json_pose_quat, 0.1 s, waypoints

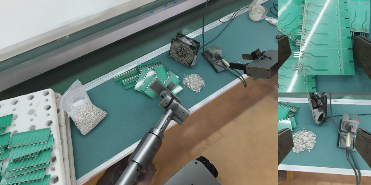R 368 -440 207, 78 0 -62, -1 -100 -1, 78. L 514 -169 36, 42 -48 -77, -91 -26 -33, 75. Camera 217 215 810, 40 -30 -86, -59 -80 0
{"right": {"position": [0.368, -0.440, 0.207], "rotation": [0.004, -0.901, 0.007, -0.434], "gripper": 0.078}, "left": {"position": [0.514, -0.169, 0.036], "rotation": [0.054, 0.718, -0.608, 0.335], "gripper": 0.075}}

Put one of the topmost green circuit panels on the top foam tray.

{"right": {"position": [0.366, -0.441, 0.205], "rotation": [0.003, -0.901, 0.007, -0.433]}, "left": {"position": [0.513, -0.171, 0.036], "rotation": [0.059, 0.715, -0.611, 0.335], "gripper": 0.065}}
